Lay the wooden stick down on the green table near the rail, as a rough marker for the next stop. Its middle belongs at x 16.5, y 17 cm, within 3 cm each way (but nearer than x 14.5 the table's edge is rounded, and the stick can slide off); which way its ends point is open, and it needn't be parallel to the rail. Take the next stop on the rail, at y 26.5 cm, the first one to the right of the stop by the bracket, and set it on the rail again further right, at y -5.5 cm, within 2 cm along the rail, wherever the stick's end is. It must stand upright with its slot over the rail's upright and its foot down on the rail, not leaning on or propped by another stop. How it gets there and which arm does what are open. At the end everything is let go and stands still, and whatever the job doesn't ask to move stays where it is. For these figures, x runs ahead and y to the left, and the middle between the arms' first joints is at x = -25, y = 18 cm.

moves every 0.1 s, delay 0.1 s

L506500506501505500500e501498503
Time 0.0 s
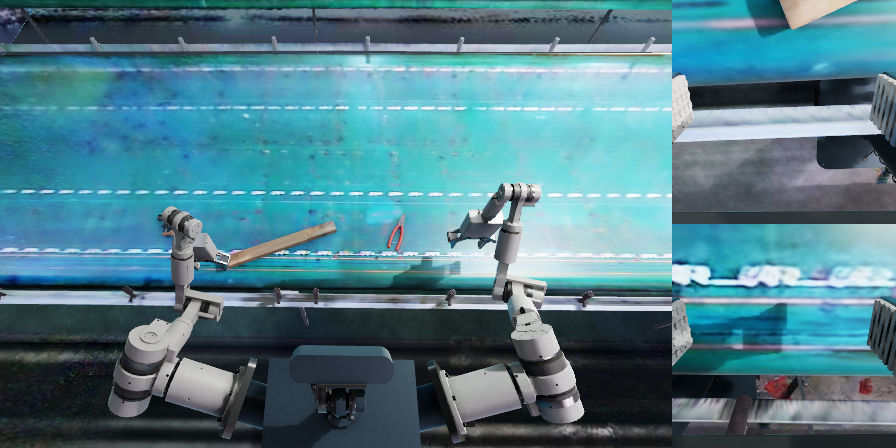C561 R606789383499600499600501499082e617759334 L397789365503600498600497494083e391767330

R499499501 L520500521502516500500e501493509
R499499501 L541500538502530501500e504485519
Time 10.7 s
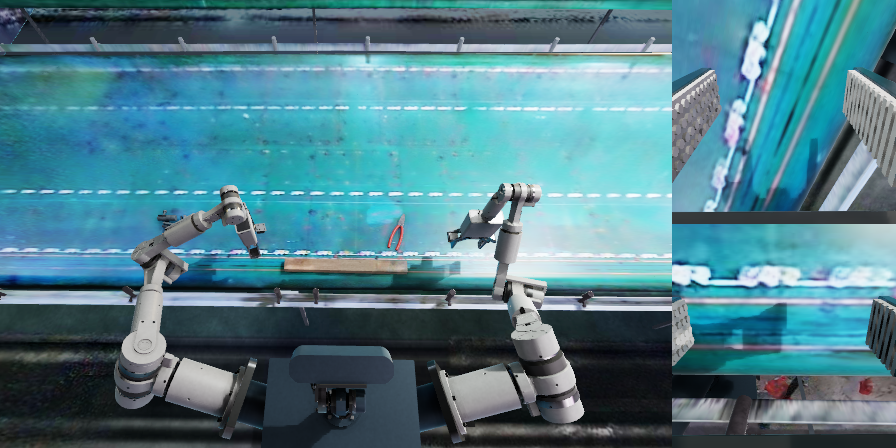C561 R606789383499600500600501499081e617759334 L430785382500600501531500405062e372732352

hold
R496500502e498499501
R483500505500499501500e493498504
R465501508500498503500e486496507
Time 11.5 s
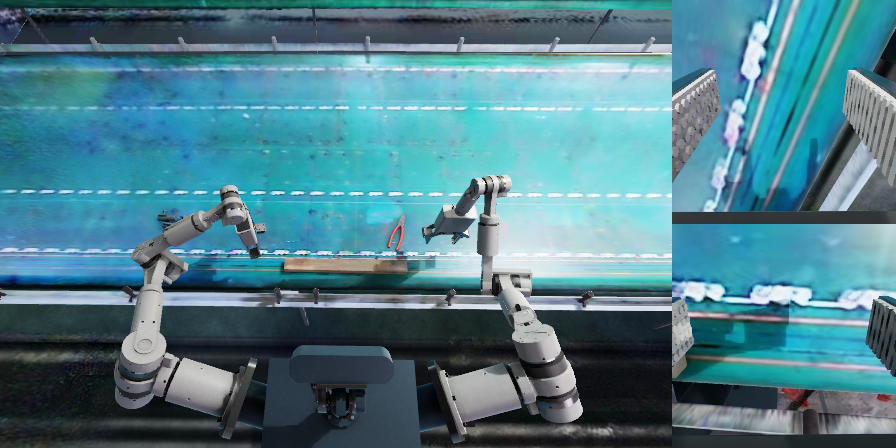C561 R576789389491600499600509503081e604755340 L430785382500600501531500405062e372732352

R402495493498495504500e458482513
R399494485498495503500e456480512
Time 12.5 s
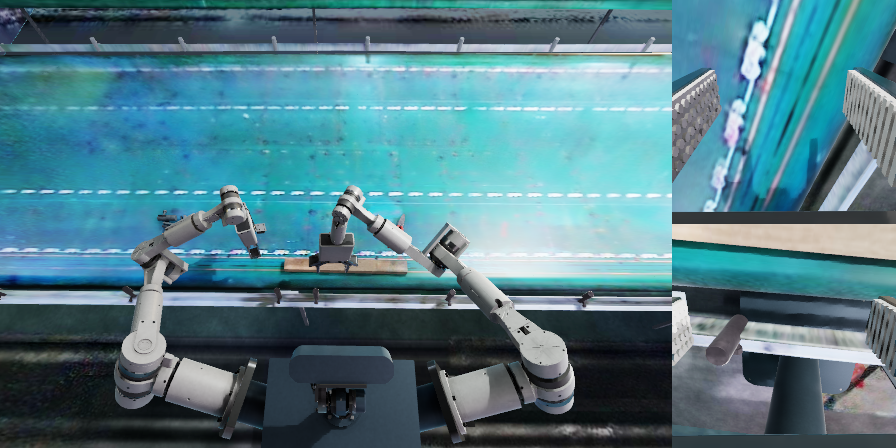C561 R491789359494600494600506503081e562731346 L430785382500600501531500405062e372732352

R476508475504503495500e475480495
R484507482504504496500e481484495
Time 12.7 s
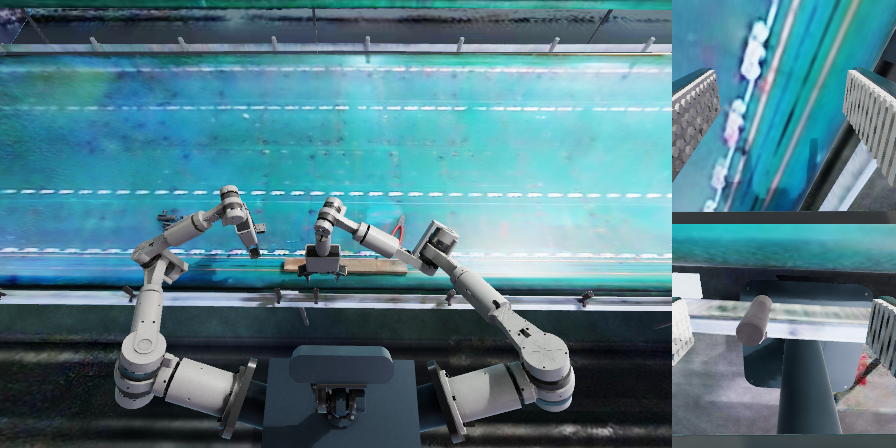C561 R486791355497600495600503502081e558727346 L430785382500600501531500405062e372732352

R490505488503503497500e486488496
R495503494e492493497
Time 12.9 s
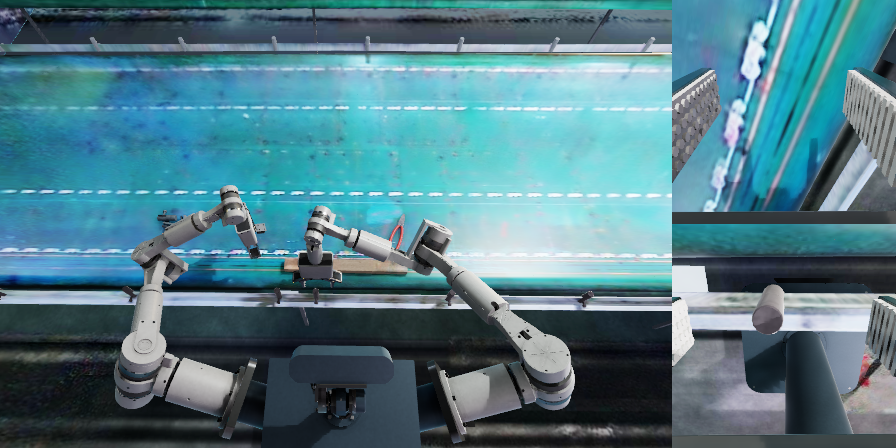C561 R483792351500600499600500498081e554724345 L430785382500600501531500405062e372732352

R498501498e496497499
hold
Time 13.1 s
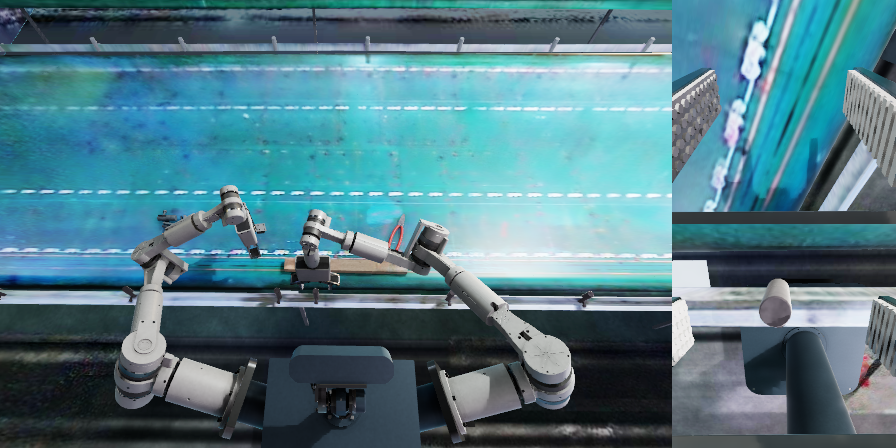C561 R482793350501600499600499498081e553723344 L430785382500600501531500405062e372732352

hold
hold
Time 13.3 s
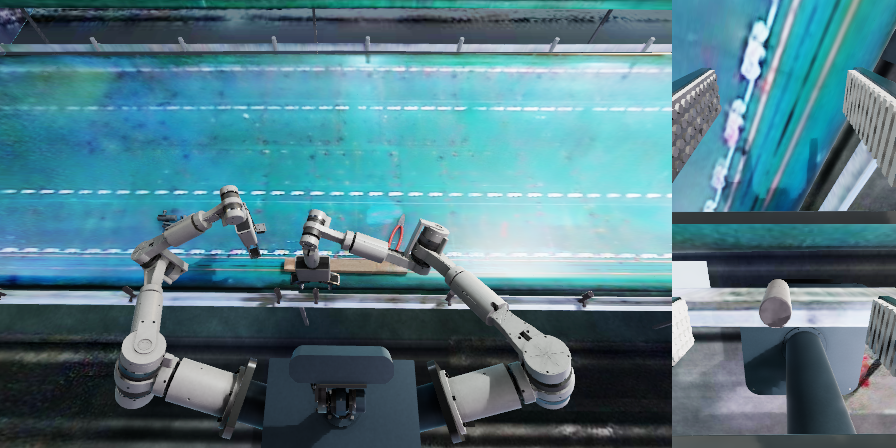C561 R482793350501600499600499498081e553723344 L430785382500600501531500405062e372732352

hold
R499504498500500500495
R499507497500500500495
R498508496500500500495
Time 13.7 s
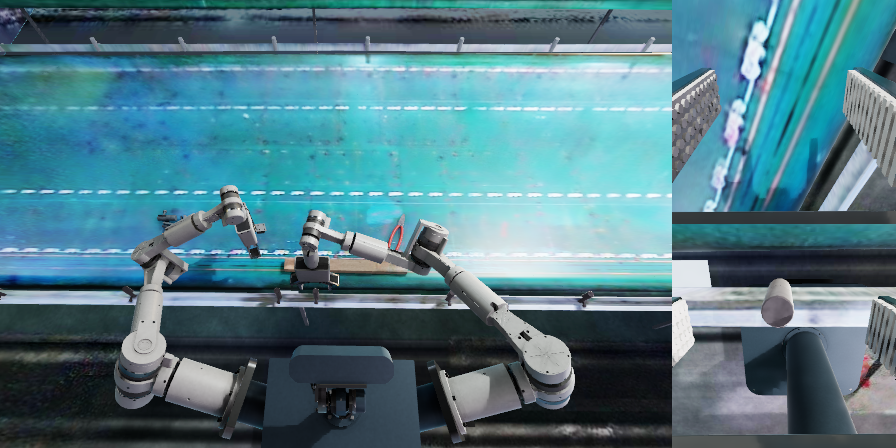C561 R482794350500600499600500498078e553724344 L430785382500600501531500405062e372732352

R498508496500500499491e499495501
R499508497500500500491e500493503
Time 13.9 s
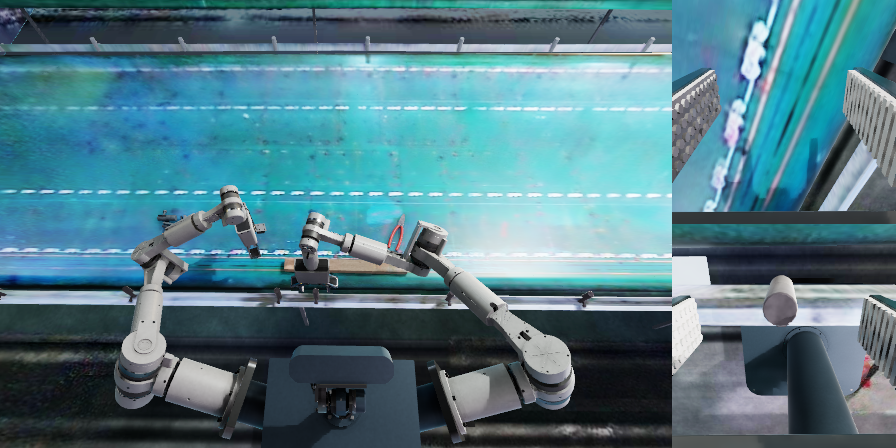C561 R482795349501600499600499498075e552724344 L430785382500600501531500405062e372732352

R501507501501500500491
R501507501500500500491
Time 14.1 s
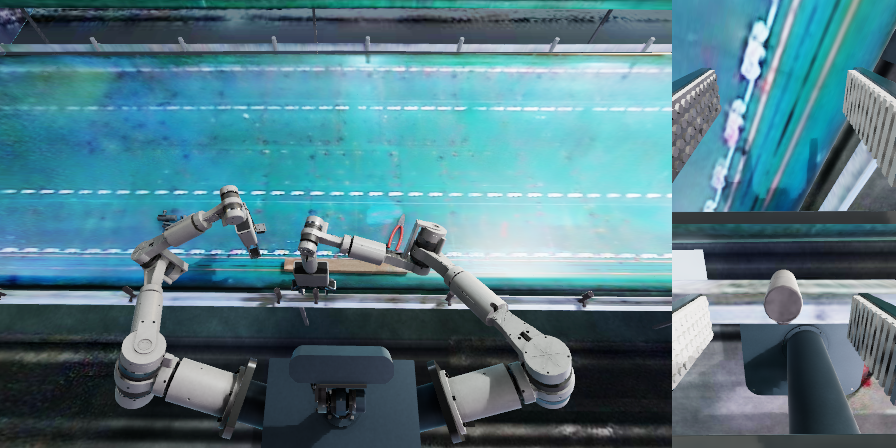C561 R481797348501600499600499498064e552723344 L430785382500600501531500405062e372732352

R500506500500500500491
R500506500500500500491
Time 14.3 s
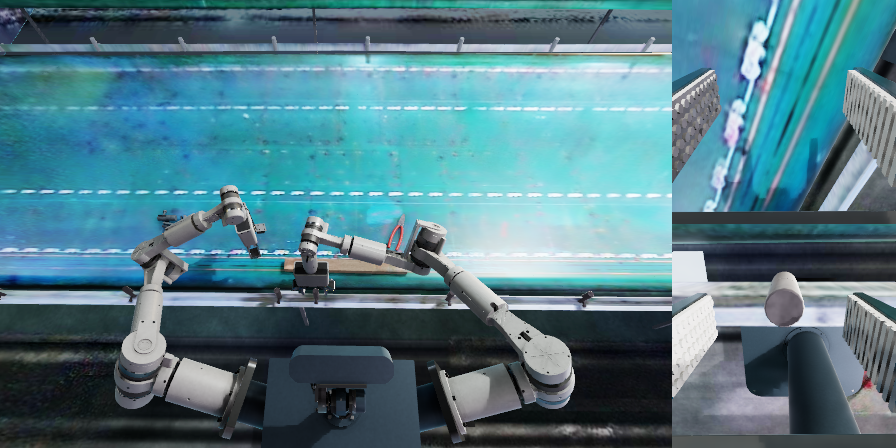C561 R481798348500600499600500498060e553723344 L430785382500600501531500405062e372732352

R500506500500500500491e500494502
R500505500500500500491e500492503
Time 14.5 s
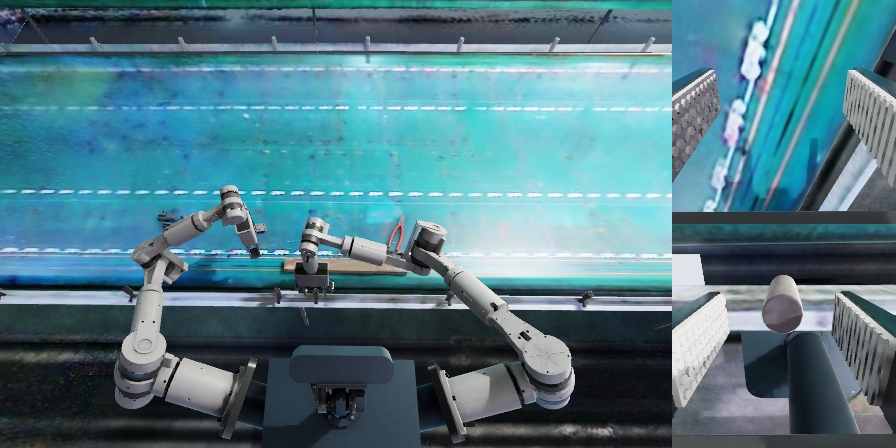C561 R481800348501600499600499498053e553723344 L430785382500600501531500405062e372732352

R500503501500500499491
R500504500
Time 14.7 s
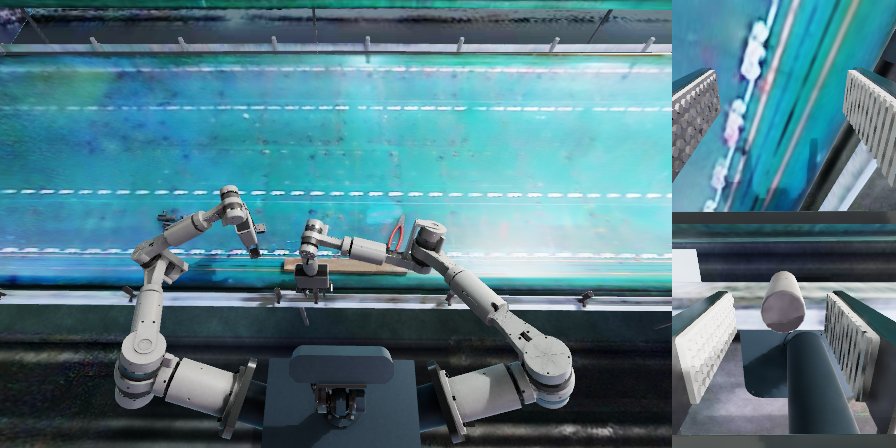C561 R481801349501600499600499498043e553722345 L430785382500600501531500405062e372732352

R500504499
R500502500
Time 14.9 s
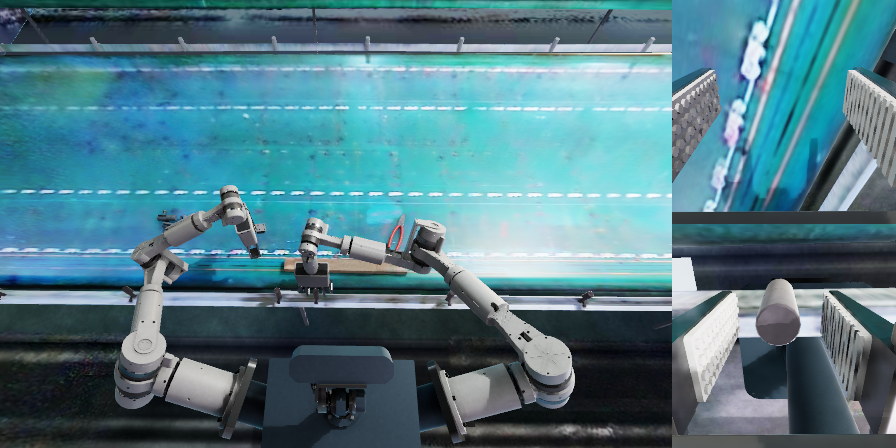C561 R482802349501600499600499497043e553722345 L430785382500600501531500405062e372732352

R500500500500500500495
R500500500500500501495e502495503
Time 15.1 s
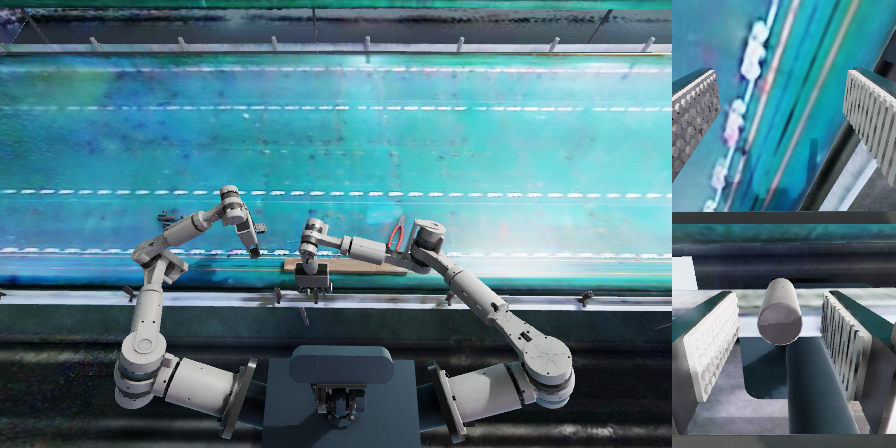C561 R482802349501600499600499497042e553722345 L430785382500600501531500405062e372732352

R500500500500500500495e502495503
R501500502501500500491
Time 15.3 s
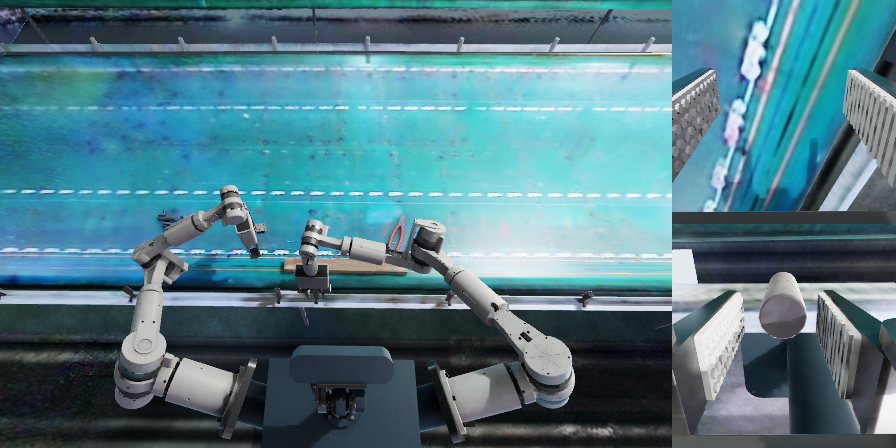C561 R482802349501600499600499498037e553721345 L430785382500600501531500405062e372732352

R500500500500500500495
R500500499500500500491
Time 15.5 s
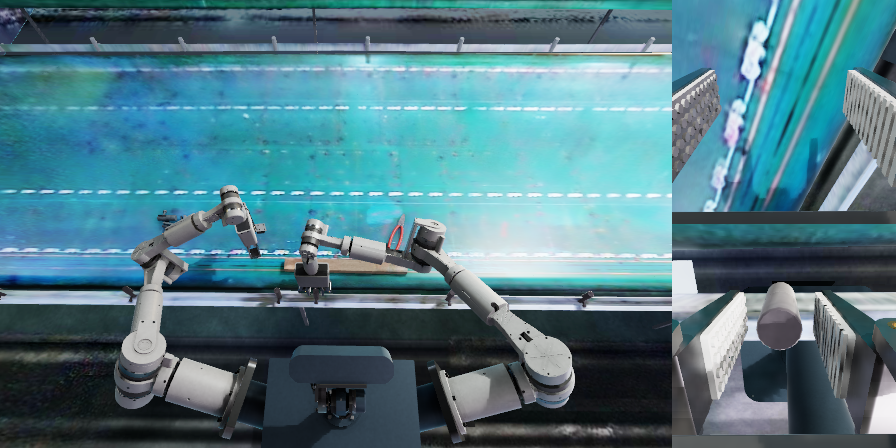C561 R481802349501600499600499498028e553721345 L430785382500600501531500405062e372732352

R499500499500500500491
R500500500500500500495
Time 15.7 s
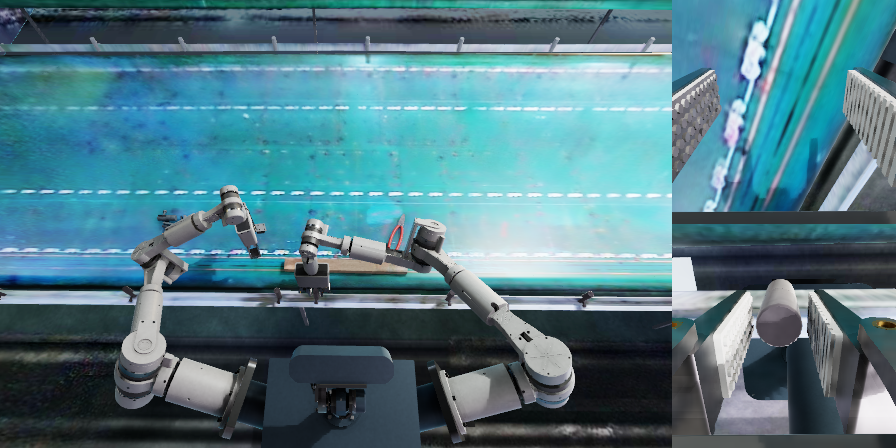C561 R481802349501600499600499498024e553721345 L430785382500600501531500405062e372732352

R501500501500500500491
R500500500500500500491
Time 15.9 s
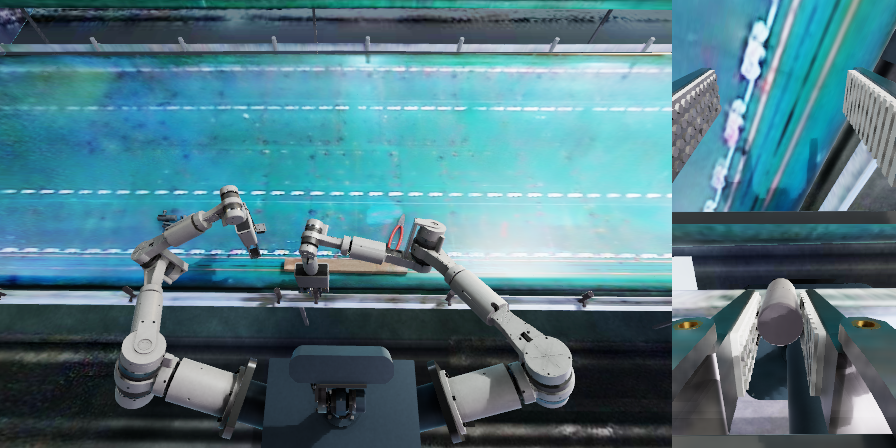C561 R482802349501600499600499498020e553721345 L430785382500600501531500405062e372732352

R499500500500500500495
R500500500500500500495
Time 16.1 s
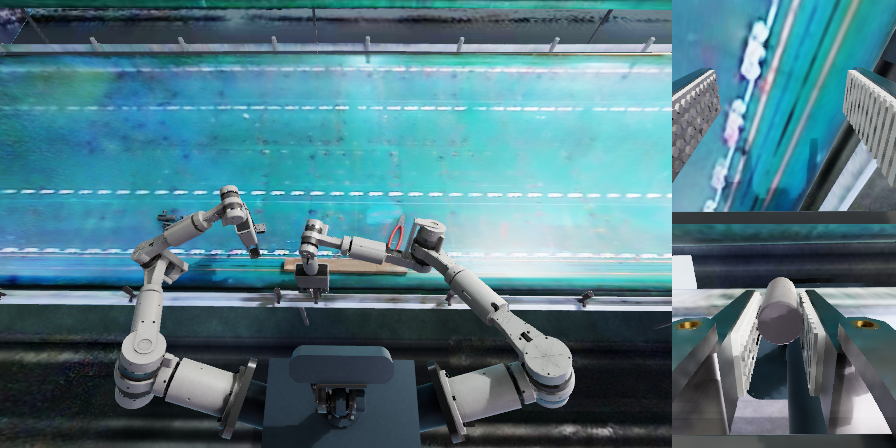C561 R481802349501600499600499498019e553721345 L430785382500600501531500405062e372732352

R500494500500500500495
R500488500500500500505
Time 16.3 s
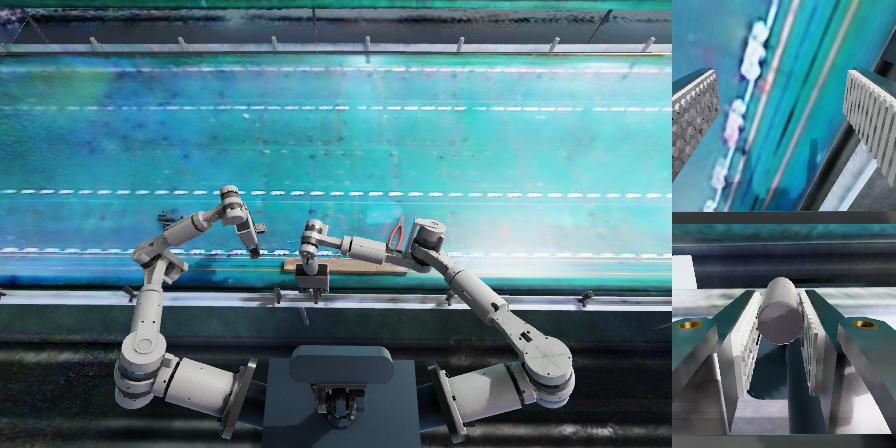C561 R481802349501600499600499498019e553720345 L430785382500600501531500405062e372732352

R500491500
R499496500
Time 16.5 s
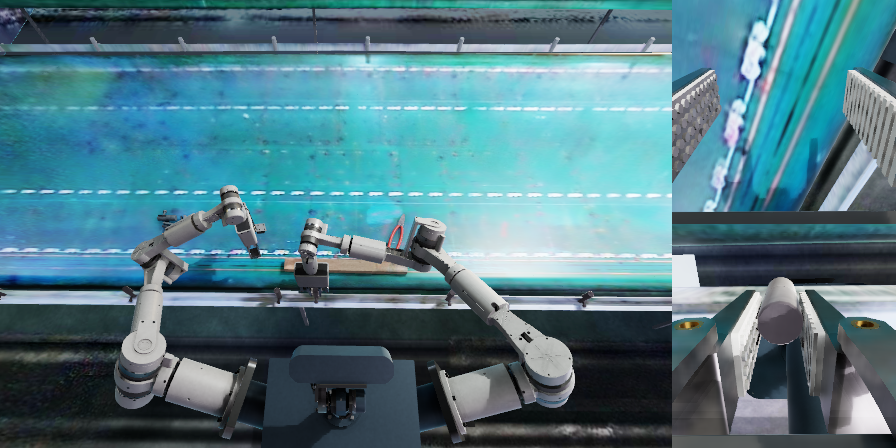C561 R481799348501600499600499498019e553720345 L430785382500600501531500405062e372732352

hold
hold
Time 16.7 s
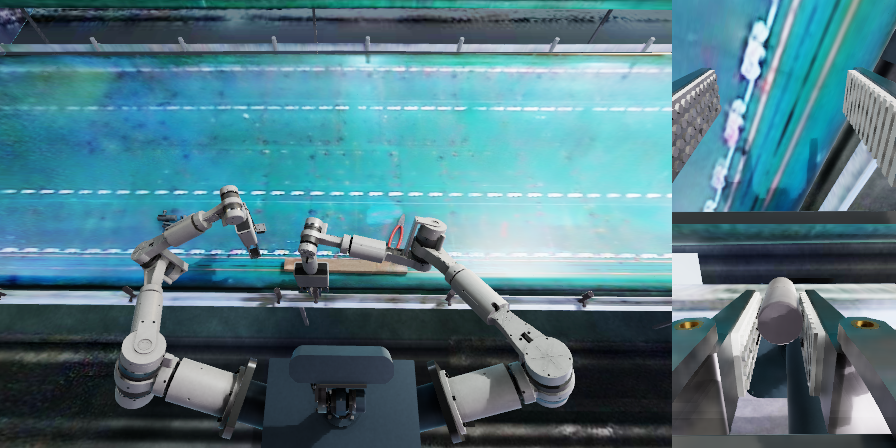C561 R481799348501600499600499498019e553720346 L430785382500600501531500405062e372732352

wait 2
R506500500
R512500500
R515500500
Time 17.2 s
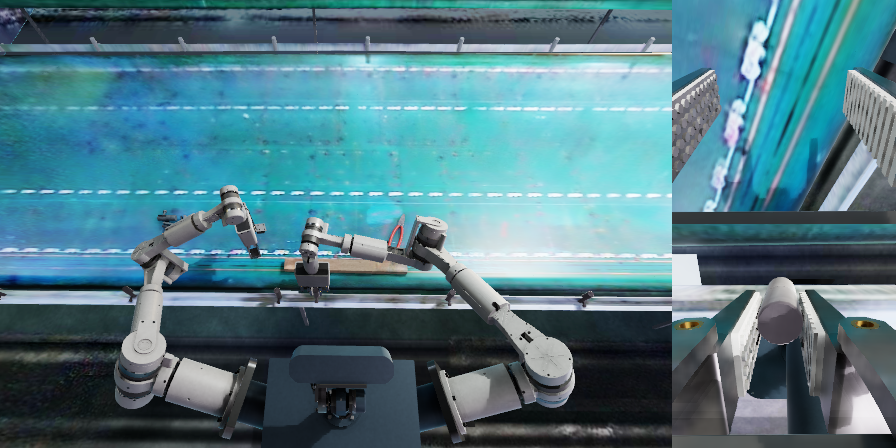C561 R483799349501600500600499498019e554720346 L430785382500600501531500405062e372732352

R514500500
R514501501
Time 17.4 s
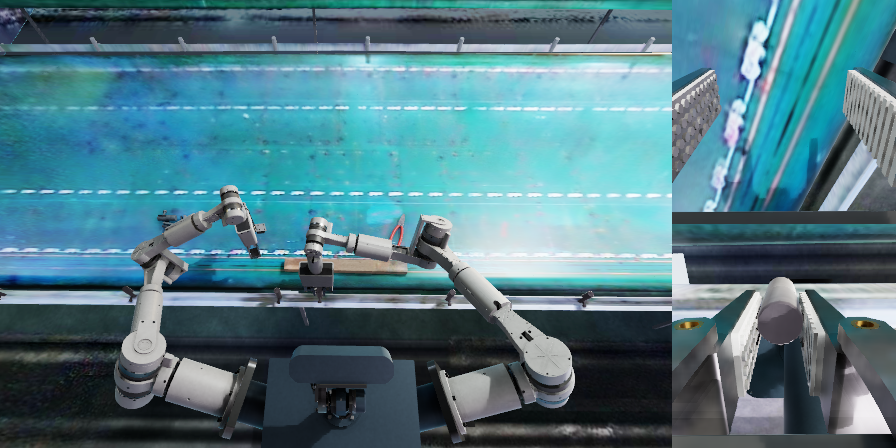C561 R486798348501600499600499498019e557721348 L430785382500600501531500405062e372732352

R515501501e515496509
R515500500e515494509
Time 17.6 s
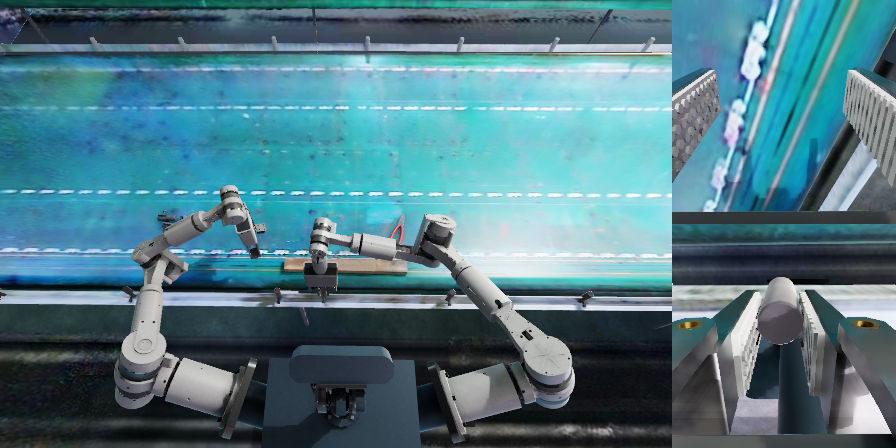C561 R489799348501600499600499498019e561721350 L430785382500600501531500405062e372732352

R515500501
R510500501
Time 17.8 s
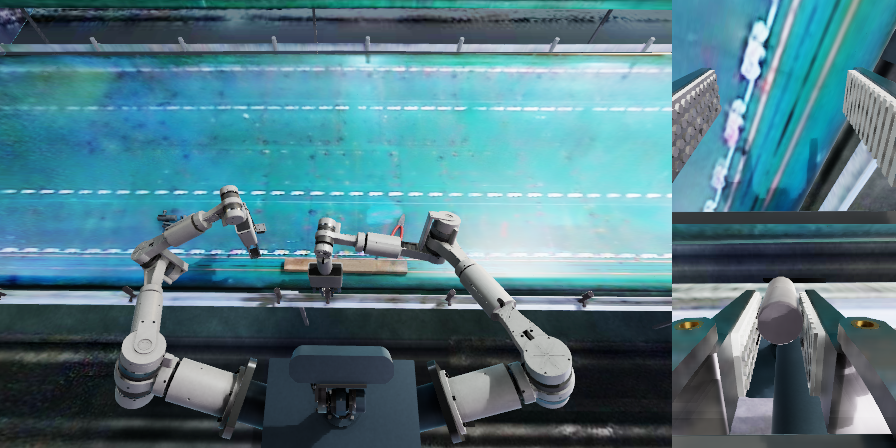C561 R492799348501600500600499498019e564720351 L430785382500600501531500405062e372732352

R510501500
R513501500
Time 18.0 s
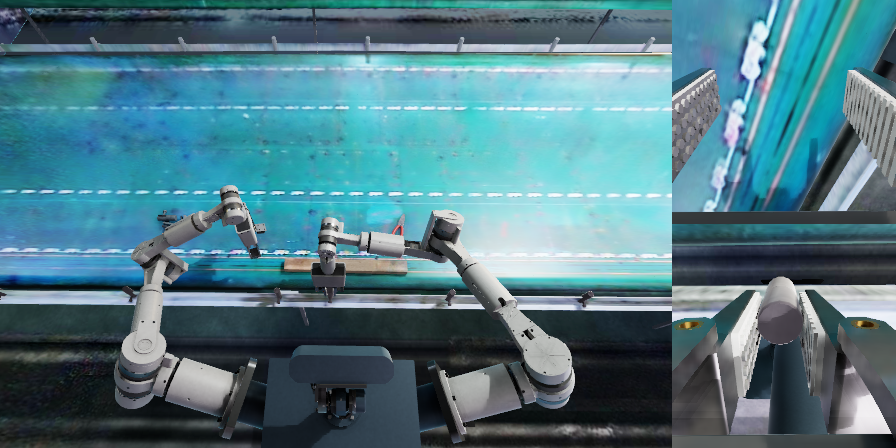C561 R494799348501600500600499498019e566720352 L430785382500600501531500405062e372732352

R514501501
R514500501501500500500
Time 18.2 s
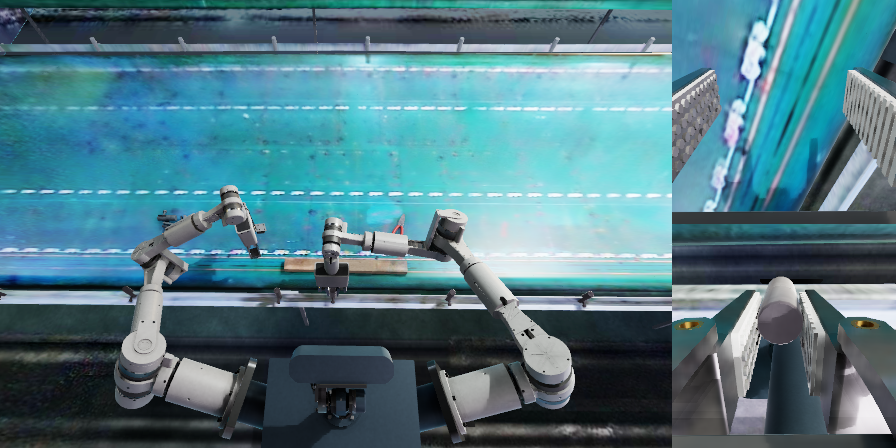C561 R497799348501600500600499498019e569721353 L430785382500600501531500405062e372732352

R515500500e514496506
R515501500e514496506
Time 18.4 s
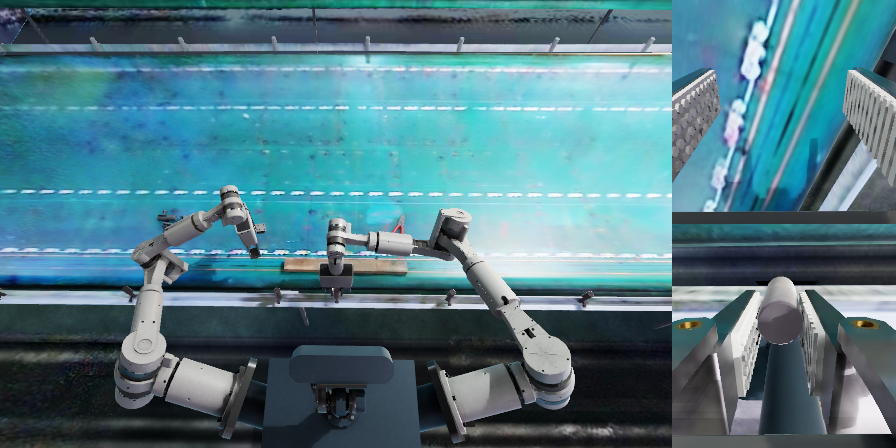C561 R500799348501600500600499498019e572720354 L430785382500600501531500405062e372732352

R515501502
R514501501
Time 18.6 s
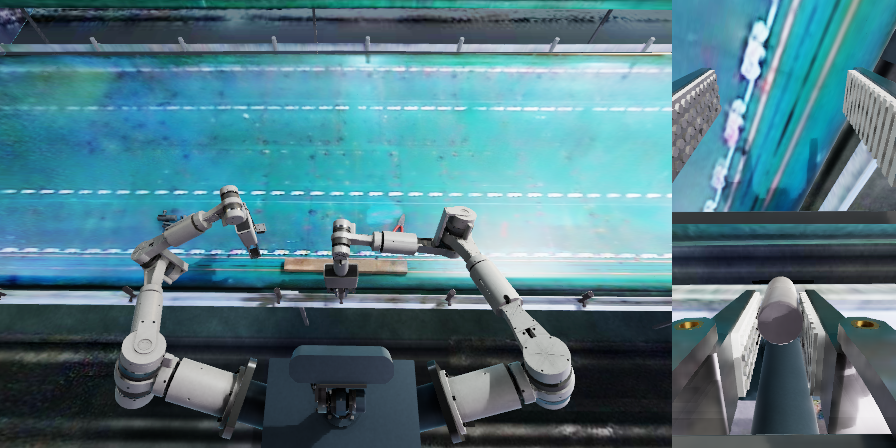C561 R504799348501600501600499498019e575720355 L430785382500600501531500405062e372732352

R510500501
R510500500
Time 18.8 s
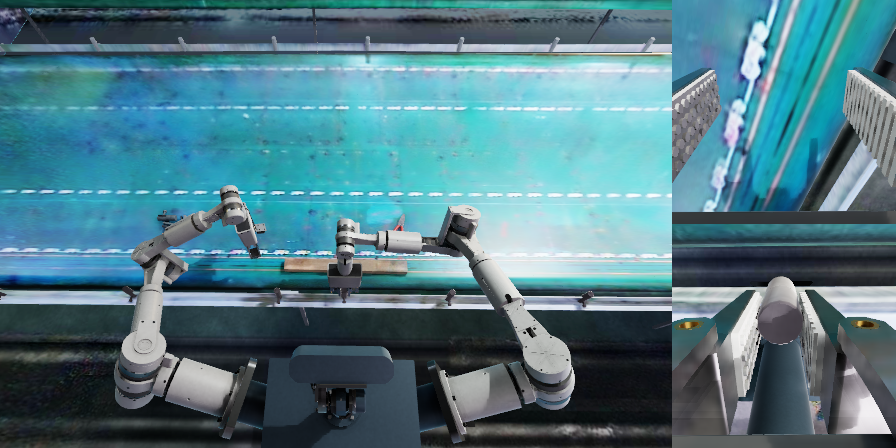C561 R506799348501600500600499498019e577720356 L430785382500600501531500405062e372732352

R513500500
R515501501
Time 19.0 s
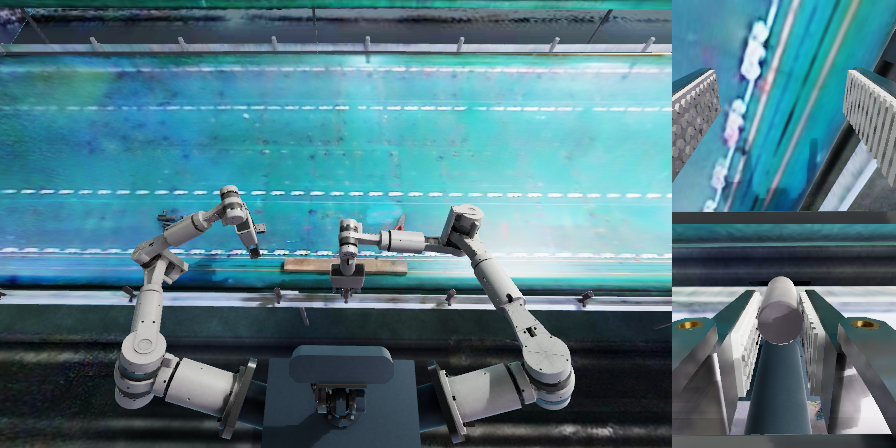C561 R508799348501600501600499498019e579720356 L430785382500600501531500405062e372732352

R515501501
R515500500
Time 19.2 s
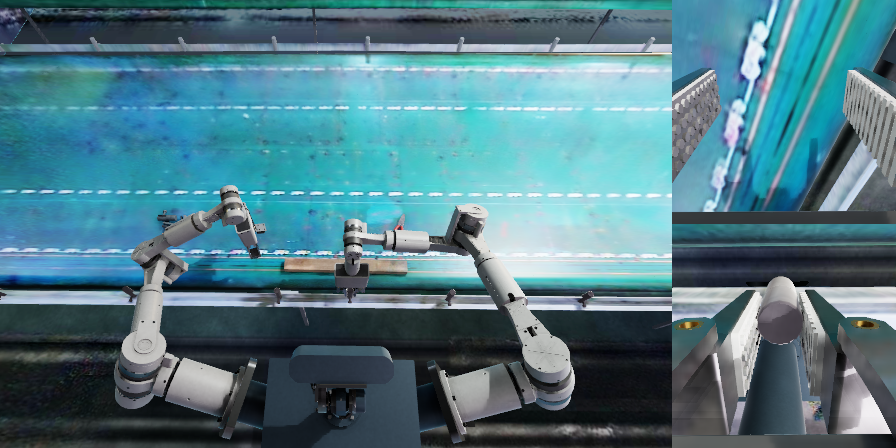C561 R511799348501600501600499498019e582720357 L430785382500600501531500405062e372732352

R514500500501500500500
R514500500
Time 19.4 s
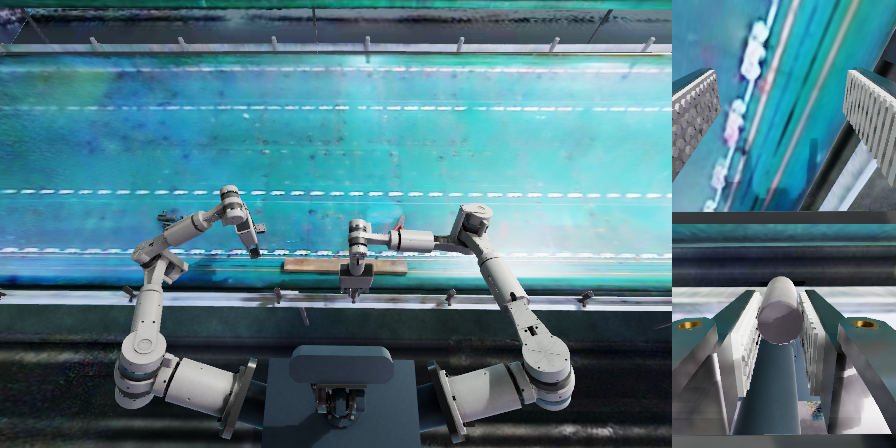C561 R514799348501600501600499498019e585720357 L430785382500600501531500405062e372732352

R514500501
R510500501
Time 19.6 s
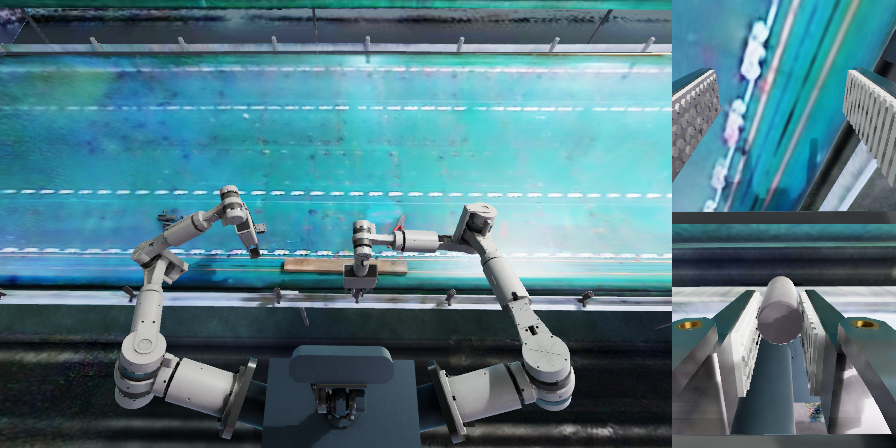C561 R517799348501600501600499498019e587720358 L430785382500600501531500405062e372732352

R510501500
R513501500
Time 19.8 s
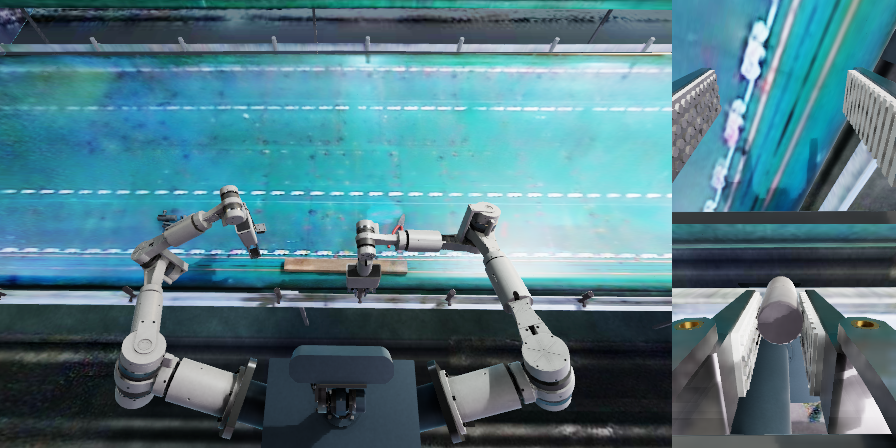C561 R519799348501600501600499498019e590720358 L430785382500600501531500405062e372732352

R515500500
R515500501
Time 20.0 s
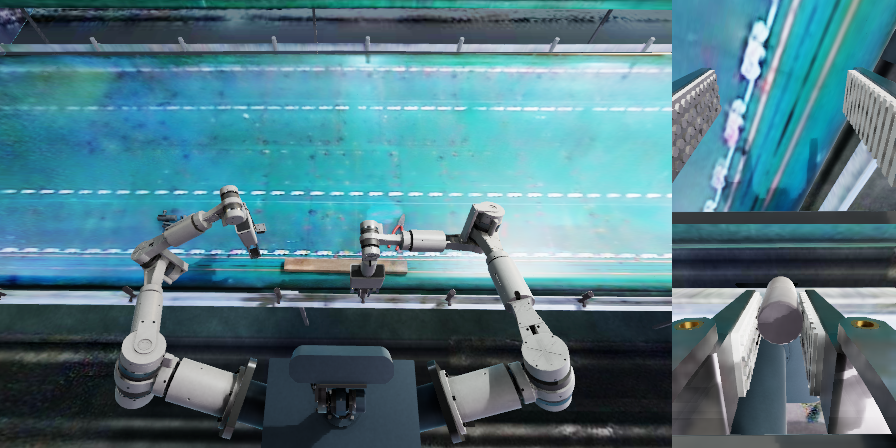C561 R522799348501600501600499498019e593720358 L430785382500600501531500405062e372732352

R515500501
R515500501
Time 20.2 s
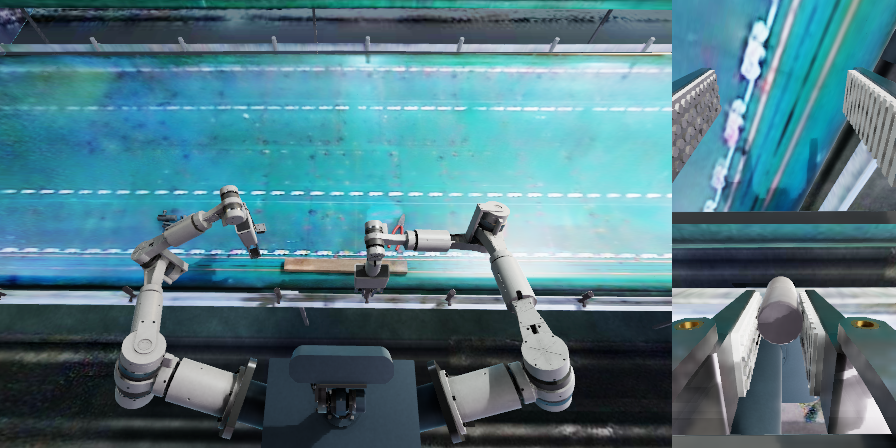C561 R525799348501600501600499498019e596720358 L430785382500600501531500405062e372732352

R514500501501500500500
R514501500
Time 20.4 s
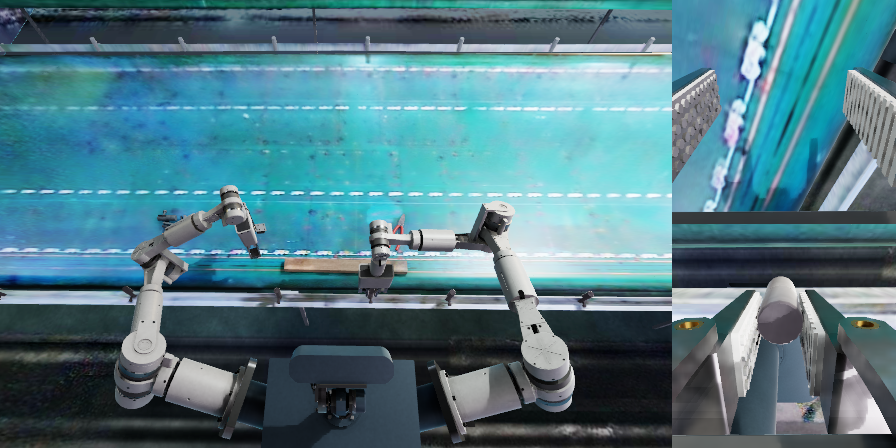C561 R528799347501600501600499499019e599720358 L430785382500600501531500405062e372732352

R510501500
R511500500
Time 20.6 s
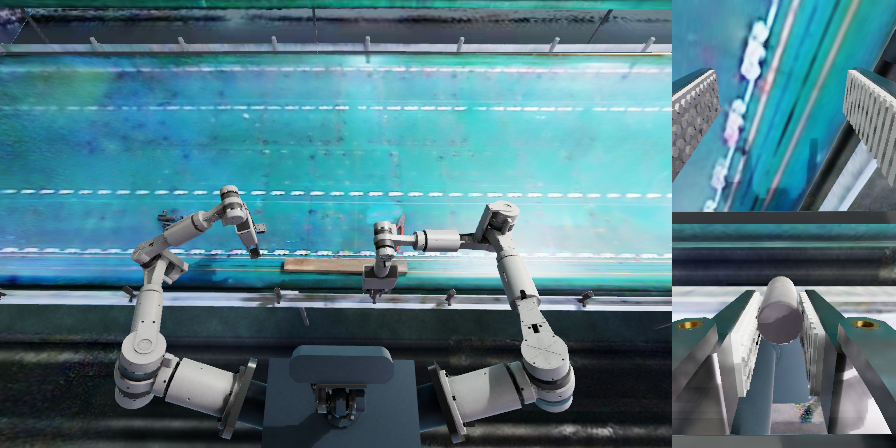C561 R530800347501600502600499499019e600720358 L430785382500600501531500405062e372732352

R513500500
R514500501
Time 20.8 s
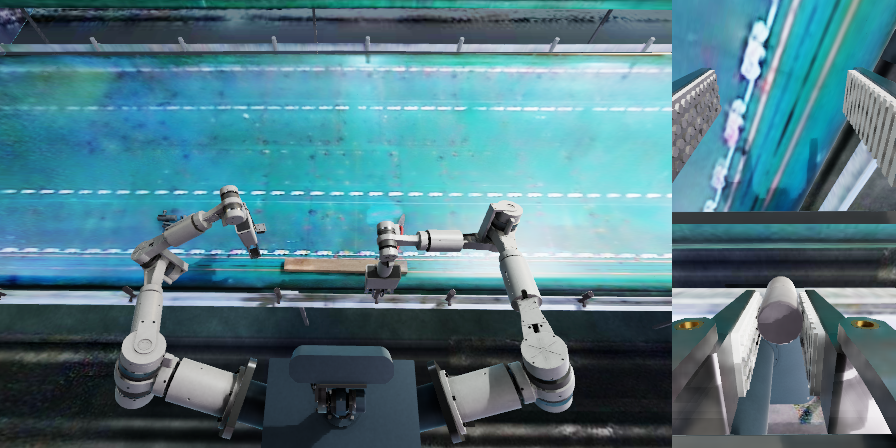C561 R533800347501600502600499499019e603720358 L430785382500600501531500405062e372732352

R514500501
R515500500
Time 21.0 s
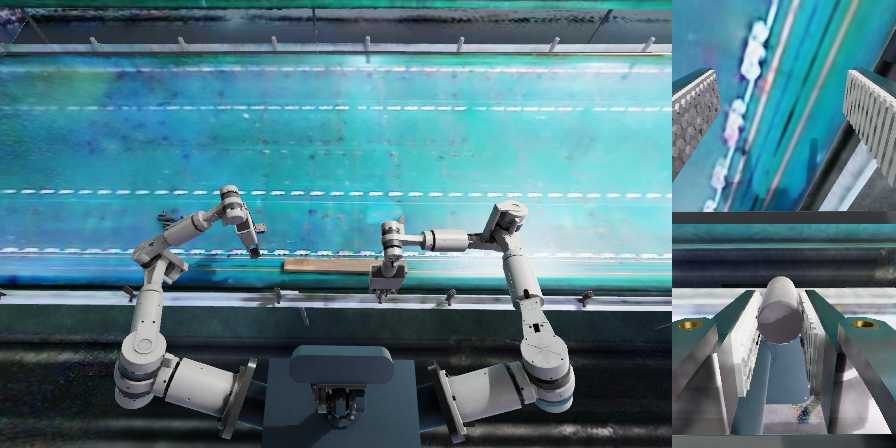C561 R536800347501600502600499498019e606719358 L430785382500600501531500405062e372732352

R515500500
R515501501
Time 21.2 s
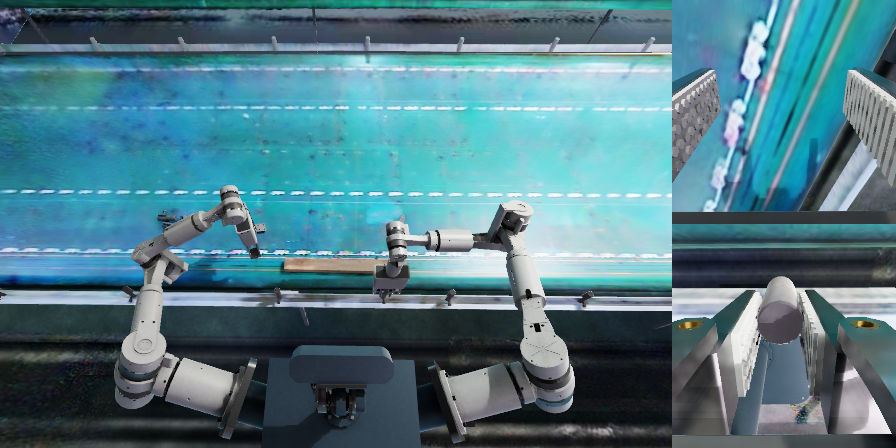C561 R539800347501600502600499498019e610719358 L430785382500600501531500405062e372732352

R515501501501500500500
R510500500
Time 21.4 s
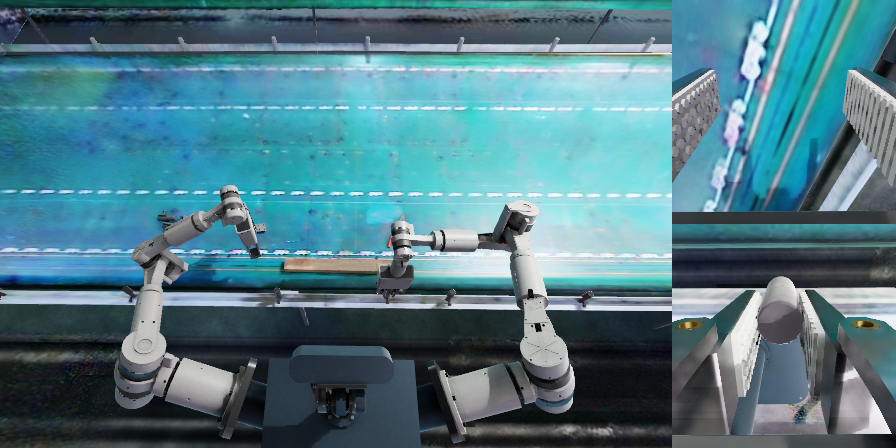C561 R542800347501600502600499499019e612719358 L430785382500600501531500405062e372732352

R510500500e509491501
R513500501e512489501
